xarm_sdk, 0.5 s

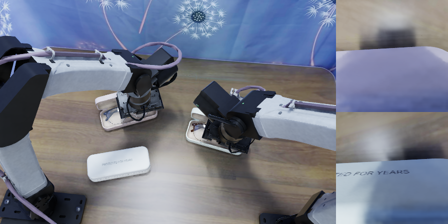R 216 -126 34, 32 -4 -95, -25 -97 -4, 60. L 285 113 32, 29 10 -95, 37 -93 1, 60. Camera -118 -4 709, 50 5 -86, 10 -100 0
right.set_servo_cartesian([216.1, -125.7, 33.9, -177.5, -18.7, -15.4])
right.set_gripper_position(541)
left.set_servo_cartesian([285.3, 112.8, 31.9, 179.1, -17.5, 21.7])
left.set_gripper_position(540)

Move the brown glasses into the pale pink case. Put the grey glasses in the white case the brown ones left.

right.set_servo_cartesian([212.9, -128.2, 19.9, -180.6, -17.5, -14.4])
right.set_gripper_position(534)
left.set_servo_cartesian([282.5, 116.0, 18.1, 181.1, -16.6, 21.3])
left.set_gripper_position(533)
